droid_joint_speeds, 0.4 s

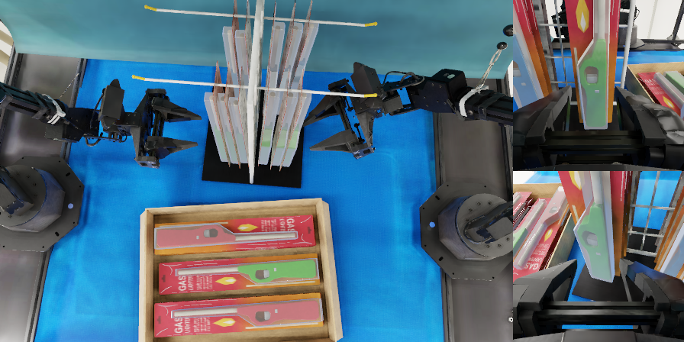R joints -52 5 45 87 61 -128, 154 -115 147, -31 87 -39, 95 29 -11, 49. L joints 47 12 63 -131 80 168, 143 121 156, -1 -100 1, -100 1 1, 50. Camera -141 -16 916, 27 1 -96, 6 -100 1

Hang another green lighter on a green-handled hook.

[0.36, -0.23, -0.03, -0.48, -0.19, 0.66, 0.28, 0.00, 0.00, 0.00, 0.00, 0.00, 0.00, 0.29]
